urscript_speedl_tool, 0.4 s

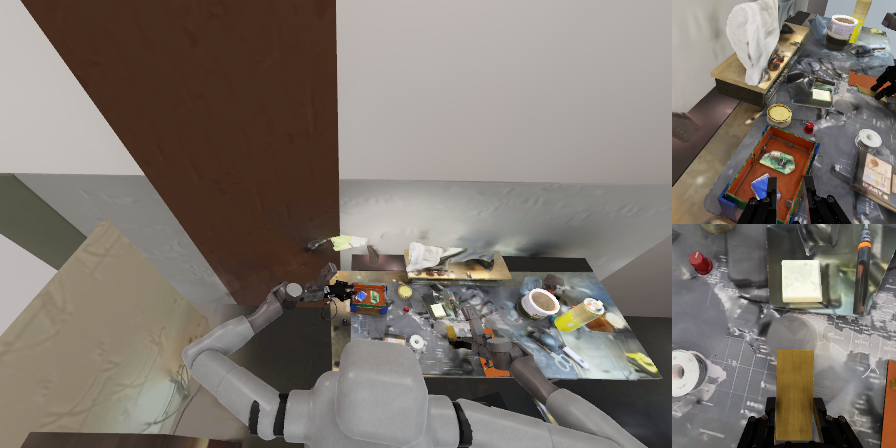R 474 1129 348, -16 89 43, 98 9 17, 35. L 57 997 506, 89 38 26, 32 -13 -94, 24. Camera 1197, -1 76 65, 100 1 0

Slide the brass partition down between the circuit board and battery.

speedl(in_tool([0.209, -0.188, 0.070, 0.29, 0.83, -0.32]), a=5) # right
rq_move(255) # right
speedl(in_tool([0.041, 0.003, 0.041, -0.13, 0.05, -0.02]), a=5) # left
rq_move(175) # left
